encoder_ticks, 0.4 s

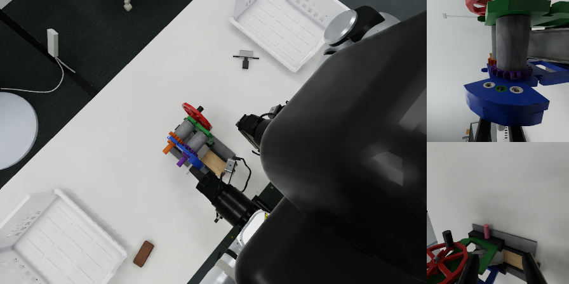R joints -52 -50 92 -133 3 89 107, 220 -125 141, 50 1 -87, -87 -2 -50, 53. L joints -22 28 -84 -99 -77 89 72, 249 83 179, 99 1 -17, -17 0 -99, 20. Camera 170 86 932, 13 -14 -98, -75 -66 0
1451,1479,3097,537,2081,3057,3268,53,1793,2365,1096,927,1170,3059,2870,20

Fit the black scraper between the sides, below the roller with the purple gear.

1451,1479,3097,537,2081,3057,3268,52,1806,2365,1086,922,1159,3070,2874,20
